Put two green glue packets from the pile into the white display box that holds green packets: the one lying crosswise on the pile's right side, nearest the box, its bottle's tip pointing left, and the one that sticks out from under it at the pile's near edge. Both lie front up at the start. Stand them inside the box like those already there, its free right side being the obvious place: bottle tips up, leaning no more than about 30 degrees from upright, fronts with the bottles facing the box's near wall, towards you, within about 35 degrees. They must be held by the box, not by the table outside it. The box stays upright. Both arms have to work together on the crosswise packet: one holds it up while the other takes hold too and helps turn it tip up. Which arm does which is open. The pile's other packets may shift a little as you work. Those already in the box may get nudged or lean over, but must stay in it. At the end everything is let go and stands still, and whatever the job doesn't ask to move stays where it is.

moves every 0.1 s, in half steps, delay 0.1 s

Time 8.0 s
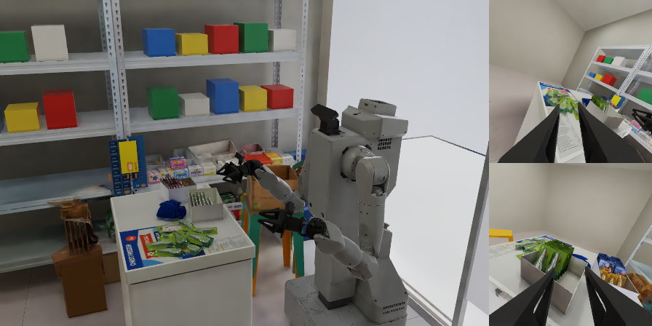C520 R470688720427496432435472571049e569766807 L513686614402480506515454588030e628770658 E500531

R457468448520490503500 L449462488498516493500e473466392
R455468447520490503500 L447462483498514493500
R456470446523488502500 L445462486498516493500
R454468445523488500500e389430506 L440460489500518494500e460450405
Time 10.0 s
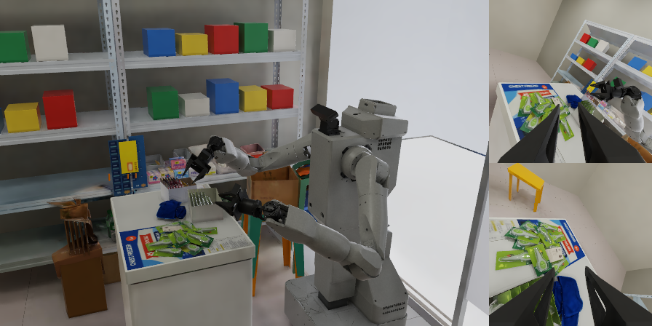C520 R439677674453551428418445514049e504706796 L476668610410497543538447576030e613731602 E500531

R496514464541490493500e465400468 L503490491
R502520471543490492500e469402468 L500494500e520470473
R505524474543492492500e476408461 L499500502e527464467
R505522474541492493500e480414456 L503498491
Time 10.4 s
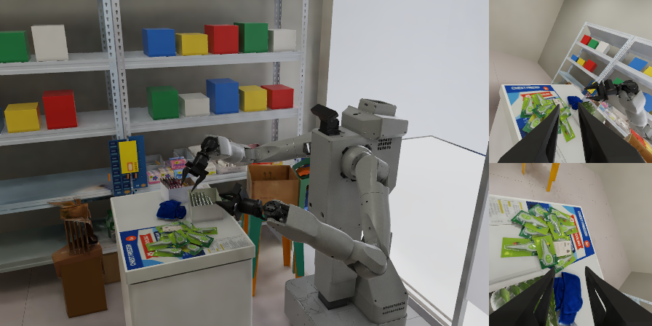C520 R439685668462572443414449493049e499691790 L476669611410498544538446575030e616727598 E500531

R508520473538492495500 L503488486
R508518471536492494500 L499498504e519472477
R511518470536492494500 L497510509e524468475
R511520470534492495500 L503506497
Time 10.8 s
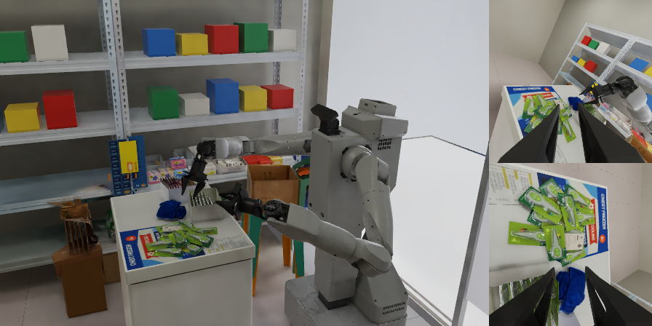C520 R441693665469588464412460475049e496677781 L476669610410498543537446576030e618724595 E500531

R510514472529492496500 L503490491
R509508476522494497500
R505508481518496498500 L498506506e514478484
R506510483516496497500 L499506504e515476482
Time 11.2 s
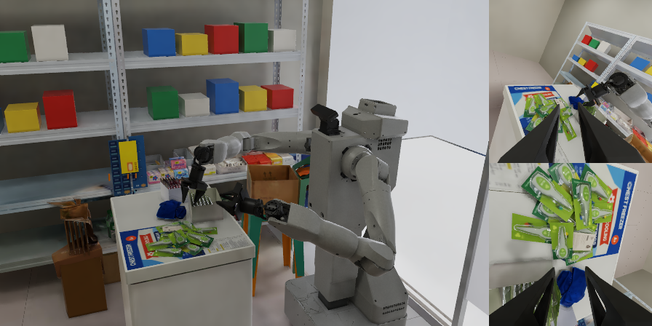C520 R442698661474595481412468465049e497669770 L476668610410497542537447576030e621721593 E500531

R505510485514496497500 L502496494
R508508484511496498500 L502490494
R507506486511496498500
R507506488511496498500 L499506504
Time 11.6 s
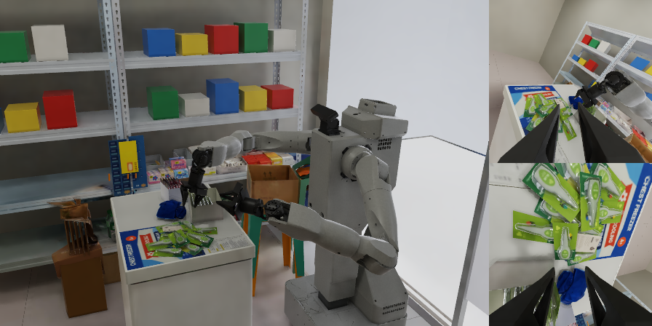C520 R442700660476596489412473461049e497666765 L477666608409497542537448577030e622719591 E500531

R507508488511496498500e506470470 L499506504e510484489
R507504488507496498500e505470481 Le510482489
R504492489 L501496496
R501486492 L501494498
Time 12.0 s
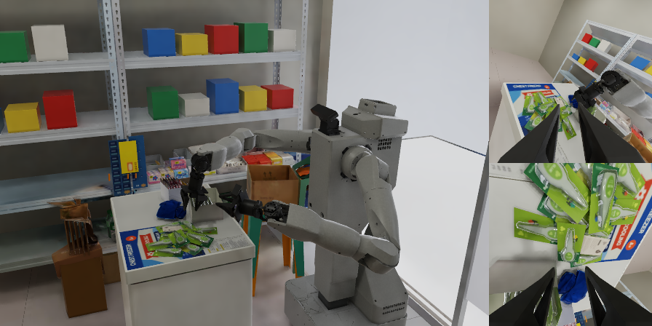C520 R443703659477597494412477458049e498663761 L477667609409497542537447576030e623718590 E500531

R501492496
R503498497 L499504502
R503500497
hold
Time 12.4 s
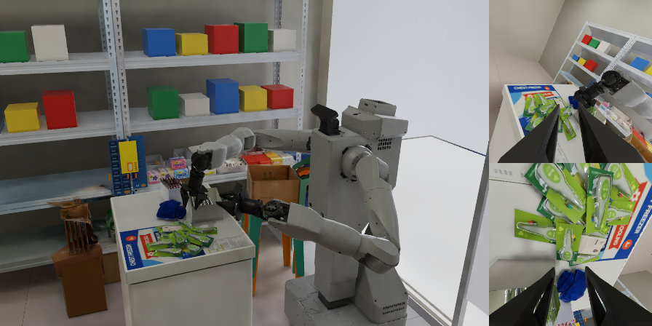C520 R443702659477597494412477458049e498662761 L477667609409497542537447576030e623717590 E500531

hold
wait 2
R500510500496504499500
R497520501494508498500
R494542504488514493500
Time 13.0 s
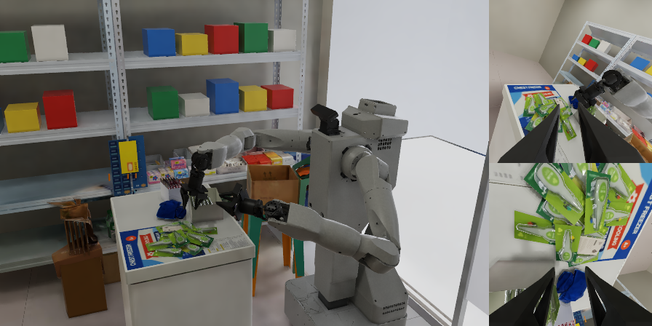C520 R443701657477597491412475460049e498664762 L477667609409497542537447576030e623717590 E500531

R490566511483520488500
R484582520486520486500
R484580520491518490500
R490562511496510494500 Le506490494
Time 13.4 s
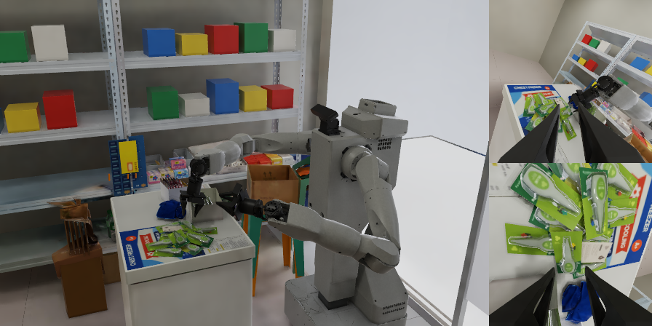C520 R441716659482597484406478474049e498674764 L477667609409497542537447576030e623717590 E500531

R492546504 Le506488494
R493528502
R496516499 L501496498
R499508497498500499460
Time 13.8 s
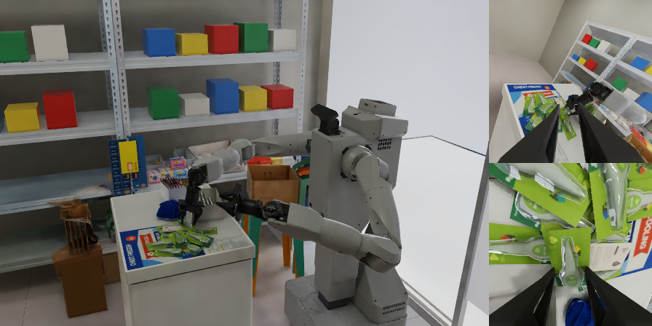C520 R440721660483597484405479475049e498678765 L477667609409497542537447576030e624716589 E500531

R501502498498500499460
R500500500500500500465
R499504502500500500476
R499504502500500500476
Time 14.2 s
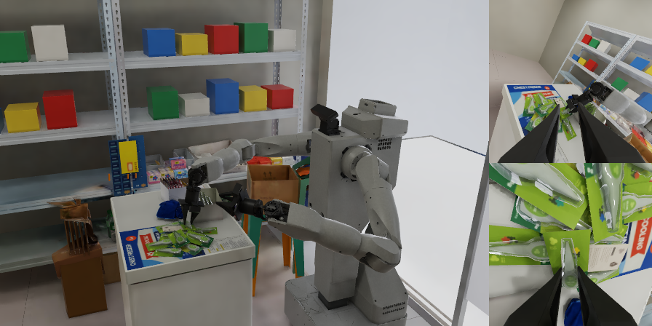C520 R440720659482597483406478475025e498678765 L477667609409497542537447576030e624716589 E500531

R499506502500502500476
R501496504
R501486504
R507460505
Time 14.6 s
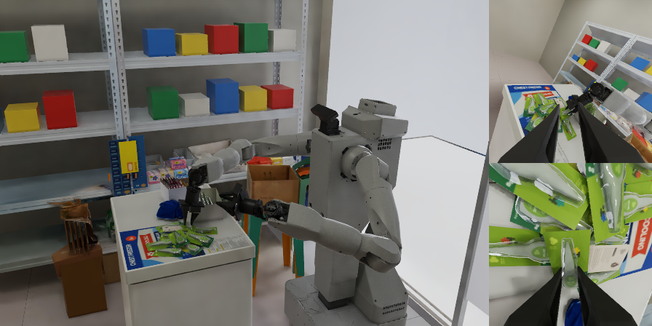C520 R440721659482597483406478475025e498677765 L477667609409497542537447576030e624716589 E500531

R510440508
R506418506497500503490
R502410505495500507490
R504424508496502505490 Le504490495
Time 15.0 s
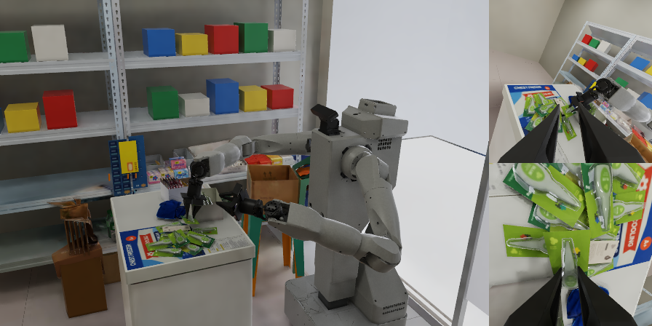C520 R443708659482597482406477475025e497673767 L477667609409497542537447576030e624715589 E500531

R496428511490502509490 L495500509e499494497
R491426514483502513490 L493496514498502499500
R487432519483502513490 L491496518
R481442529482502515490 L481496542498502499500
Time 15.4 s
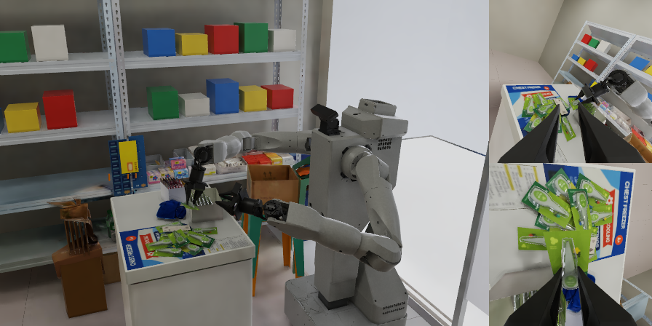C520 R443693660475593472408468478024e496669773 L476666610410497543538447576030e622715589 E500531

R480440533478502520490 L471500562496504499500
R487456531482502515490 L475496563498506499500
R483474541485502512490 L474492561498506499500
R481478546482502515490 L470494564
